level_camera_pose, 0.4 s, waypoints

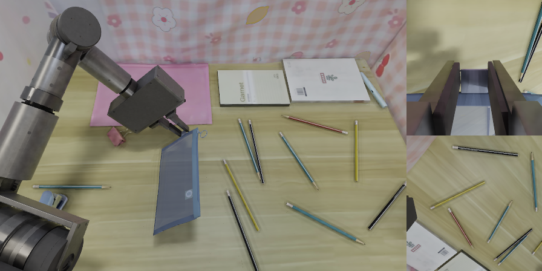R 463 264 183, 1 100 -2, -68 -1 -73, 80. L -44 519 311, 63 77 -14, 78 -60 19, 16. Camera 586, 2 87 49, 100 -2 0
R616566296501600498432499427080 L489630328563577486578440519016

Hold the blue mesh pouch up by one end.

L481625330581559495558421518000
